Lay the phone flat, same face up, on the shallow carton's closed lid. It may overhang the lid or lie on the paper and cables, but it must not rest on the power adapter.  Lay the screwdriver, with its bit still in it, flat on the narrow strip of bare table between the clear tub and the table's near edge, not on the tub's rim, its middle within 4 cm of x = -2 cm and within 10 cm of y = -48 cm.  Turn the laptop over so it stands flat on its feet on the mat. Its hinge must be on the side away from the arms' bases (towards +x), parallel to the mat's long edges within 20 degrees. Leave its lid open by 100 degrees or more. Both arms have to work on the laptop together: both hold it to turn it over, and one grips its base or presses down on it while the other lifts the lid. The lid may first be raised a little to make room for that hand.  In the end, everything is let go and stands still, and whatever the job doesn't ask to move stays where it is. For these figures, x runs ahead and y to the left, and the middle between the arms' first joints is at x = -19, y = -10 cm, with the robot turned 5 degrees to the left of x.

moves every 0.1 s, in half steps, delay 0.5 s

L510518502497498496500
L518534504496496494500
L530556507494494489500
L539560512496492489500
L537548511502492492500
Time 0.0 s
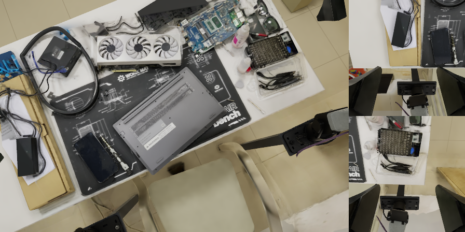C579 R596632345480589541590501543087 L396632253480588544591500541087

L536546513503490495500
L535548514501488494500
L542558515499488493500
L529538514500488496500
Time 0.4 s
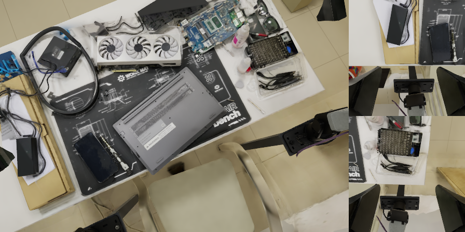C579 R596632345480589541590501543087 L399642254486592537590496543087

L529540514500488496500
L531542514500488496500
L541562512496488494500
L531544510497490496500
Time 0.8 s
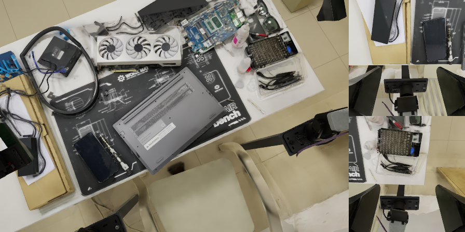C579 R596632345480589541590501543087 L406653255491594532589493545087

L527544513499488497500
L528550515497488496500
L538568513492488494500
L530552512493490497500
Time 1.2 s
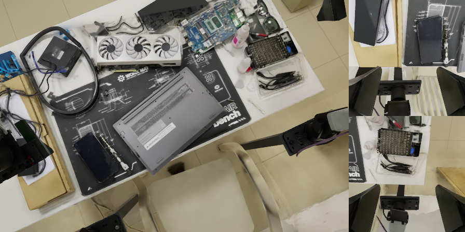C579 R596632345480589541590501543087 L412663256495596527587491549087

L529556514493488497500
L531562514492488498500
L538576513486488496500
L529558509488490497500
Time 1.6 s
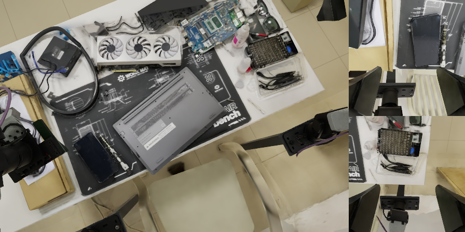C579 R596632345480589541590501543087 L417672257497597524585490552087

L524552509492490498500
L522544510493490501500
L525548507491492500500
L522546504491492500500
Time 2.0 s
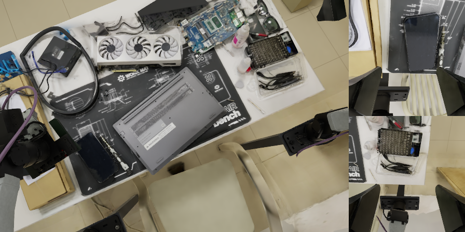C579 R596632345480589541590501543087 L423682259498598518583491555087

L518536500491492500500
L513528500493492501500
L512524499493494501500
L511522494493496501500
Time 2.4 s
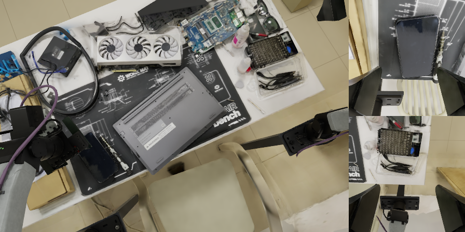C579 R596632345480589541590501543087 L426690261499599514581492558087

L512522493493496501500
L512522493491496500500
L512524493490496502500
L509520491490498502500
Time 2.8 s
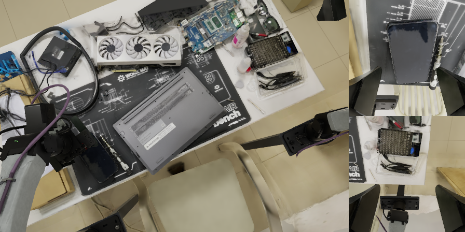C579 R596632345480589541590501543087 L429694262499599513579493560087

L507512490493498501500
L503508488495498502500
L501506487493498501500
L502506486493498501500
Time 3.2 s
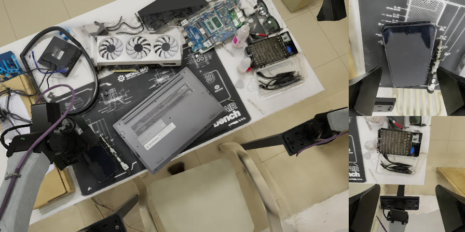C579 R596632345480589541590501543087 L430697263499599511579494562087

L504504486493498501500
L503504488
L502504490
L501504489
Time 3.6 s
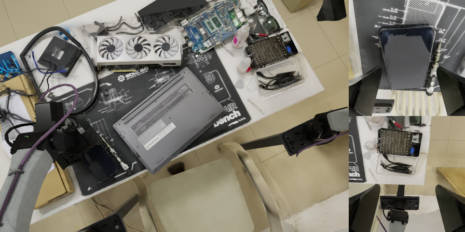C579 R596632345480589541590501543087 L431698263499599511578494562087

L500502491
L502500492
L502500492
L502500492
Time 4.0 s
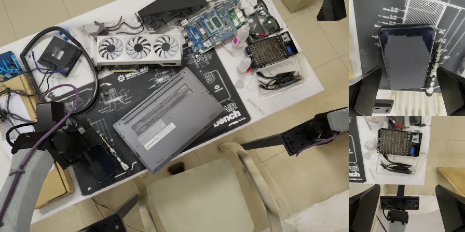C579 R596632345480589541590501543087 L431698263498599511578495562087

L501500494
L500500496
hold
hold
hold
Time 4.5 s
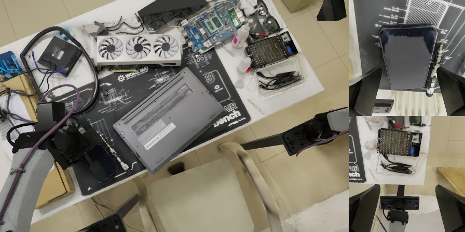C579 R596632345480589541590501543087 L431699263498600510578496563087

hold
L504508497498502499500
L507516494494504499500
L508524493489504499500
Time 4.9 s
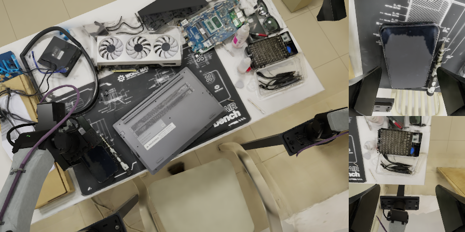C579 R596632345480589541590501543087 L431699262498600509578496563087

L506526492489504499500
L503520495492502498500
L500514496494502499500
L500514496494502499500
L500516496494500499500
L502514496
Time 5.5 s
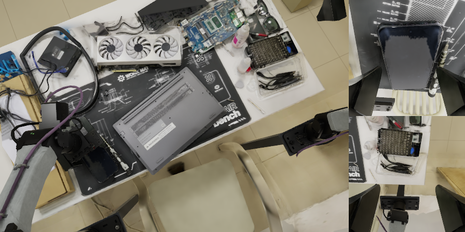C579 R596632345480589541590501543087 L432702260499600503579499562087

L503508499497502501500
L504504500
L502504501
L502502501
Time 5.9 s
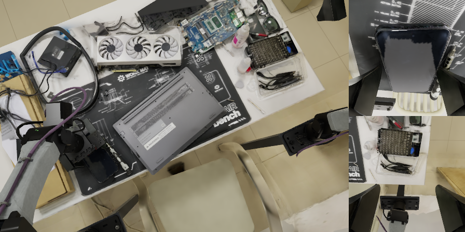C579 R596632345480589541590501543087 L432705259500600499578501562087

L502502501
L502504501
hold
hold
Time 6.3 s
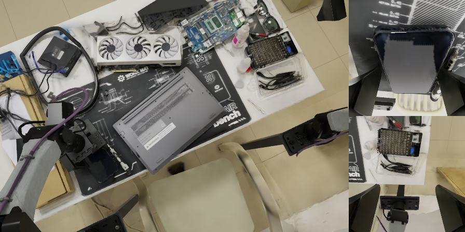C579 R596632345480589541590501543087 L432705259500600498578502562087

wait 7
L502502501500504500460
L502502501500504500460
L498502499498502499460
L498502499498502499460
L498502499498502499460
L500472500500514500490
L500440500500526500490
L497408496500538500490
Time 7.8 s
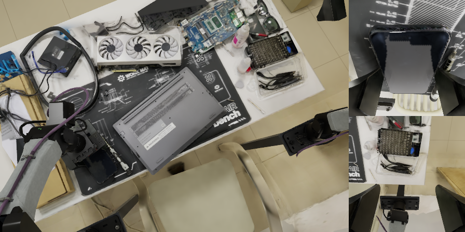C579 R596632345480589541590501543087 L433705259500600498579502562079

L495382502503546499490
L489384495507550499490
L483394483510552498490
L479414470507554499490
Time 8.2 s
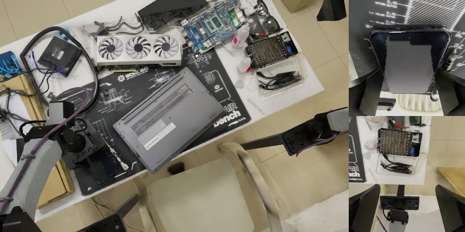C579 R596632345480589541590501543087 L433705258499600496582503558079

L475426468507556499490
L471438473510556498490
L467442476512556499490
L464450474512554499490
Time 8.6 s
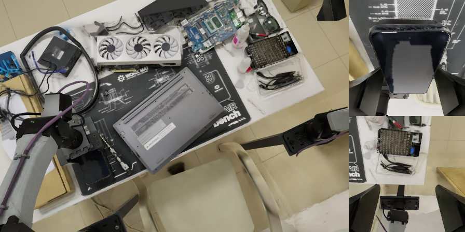C579 R596632345480589541590501543087 L432693259499600496593502537079

L463458467512554499490
L463466461509554500490
L463470456509554500490
L463470461509556500490
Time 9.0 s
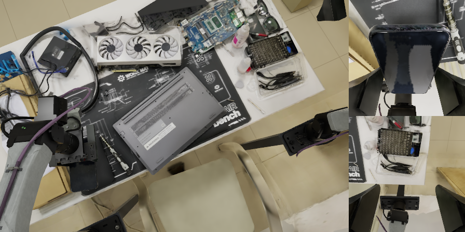C579 R596632345480589541590501543087 L429688255499600496600501510079

L462472462509556500490
L462472462508556502490
L463474461508556502490
L463474461510556502490
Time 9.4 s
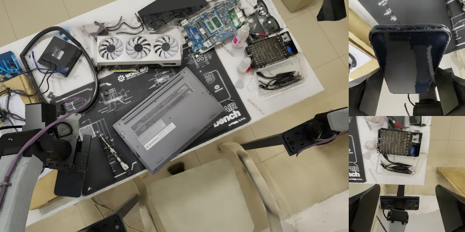C579 R596632345480589541590501543087 L423685250499600498599501483079

L461474460510556502490
L460474459509556504490
L460476459509558504490
L459478456508558506490
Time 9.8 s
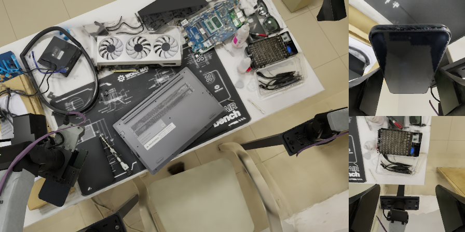C579 R596632345480589541590501543087 L417684245499600500591501458079

L457478455508558506490
L462492462508554506490
L470504470506548505490
L478512481506542505490
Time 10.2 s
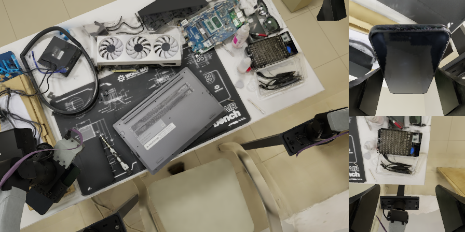C579 R596632345480589541590501543087 L411683238498600502577502436079

L482502496510530507490
L484500510516520508490
L484498519518512509490
L486502520518506509490
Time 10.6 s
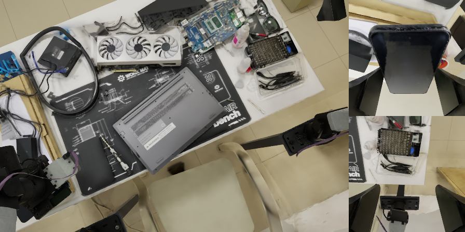C579 R596632345480589541590501543087 L405684231498600501559502419079

L486502520518502509490
L486502520518502509490
L486500520518502509490
L486500520518500509490
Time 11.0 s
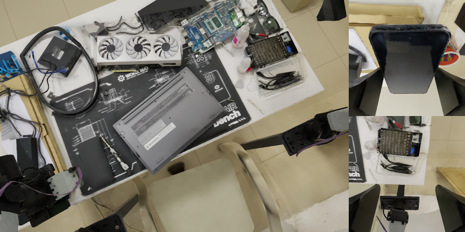C579 R596632345480589541590501543087 L405688228500600499547499412079

L486494520518500509490
L486488520518498509490
L486484520518498509490
L486484520516496508490
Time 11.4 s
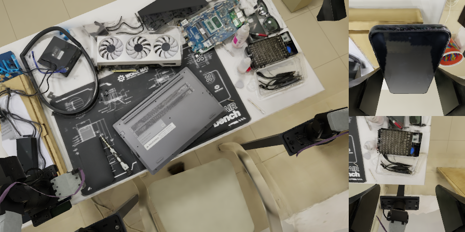C579 R596632345480589541590501543087 L405691227500600499544499410079

L487484518516496508490
L487484518516496508490
L489484515514496507490
L492490512511498505490
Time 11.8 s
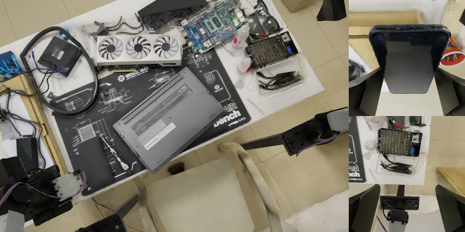C579 R596632345480589541590501543087 L405692228499600499543500410079

L497494507506498501490
L499498506
hold
L503500504
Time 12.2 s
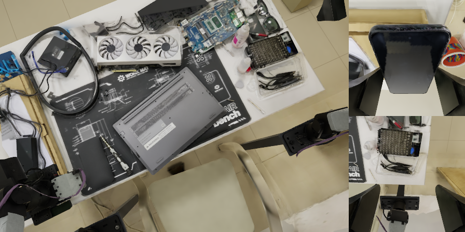C579 R596632345480589541590501543087 L404691229497600504544505410079

L503500504
hold
hold
hold
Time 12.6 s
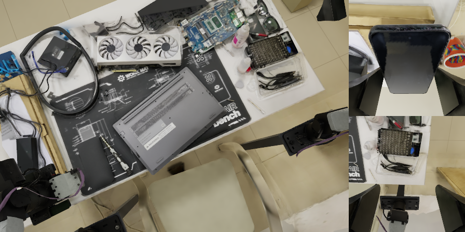C579 R596632345480589541590501543087 L403690229495600506545507411079

L500504500496500498490
L501510498493500497490
L502516496489500495490
L503522495487500494490
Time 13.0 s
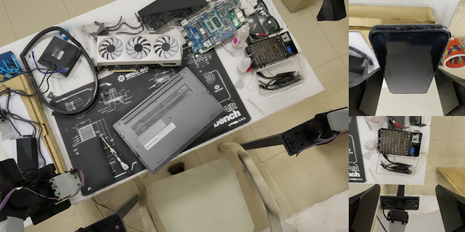C579 R596632345480589541590501543087 L403690230496600506545508411079

L502516496491500496514
L500510496493500497510
L500506496495500497509
L503506495
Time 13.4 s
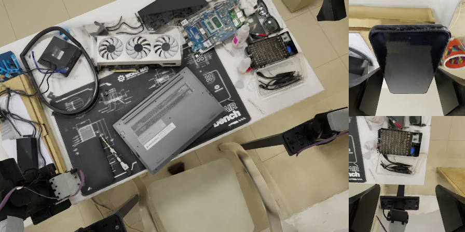C579 R596632345480589541590501543087 L403691230497600505545505411079

L502506496
L502506496
L500488500505500504500
L496470505515500511500
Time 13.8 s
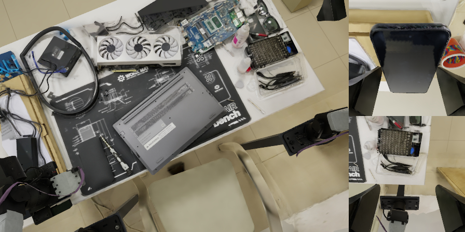C579 R596632345480589541590501543087 L403692230498600503545503411087

L495446506519486511500
L496432505517472510500
L505432503510458502500
L519438498505450498500
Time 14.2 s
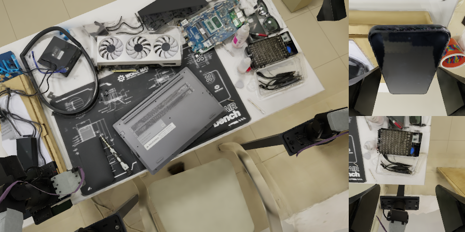C579 R596632345480589541590501543087 L404693229499600502545502411087

L548460496501444494500
L571476500500442491500
L582490503500438491460
L583496506502434492460
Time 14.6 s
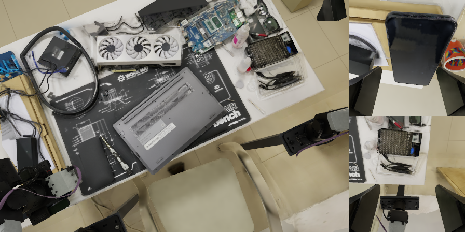C579 R596632345480589541590501543087 L401684233492599513552515416087

L557498500501444494470
L556500504501442494493
L558500512503440495500
L571500522504438495500
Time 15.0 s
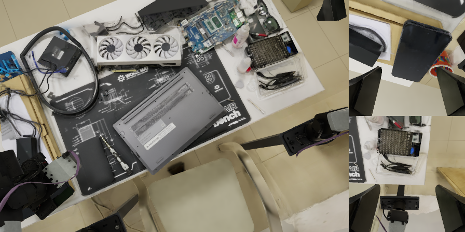C579 R596632345480589541590501543087 L411680237494599515569515430071

L573500528507434494500
L567498531511430494500
L563498534513430495500
L562498538513430495500
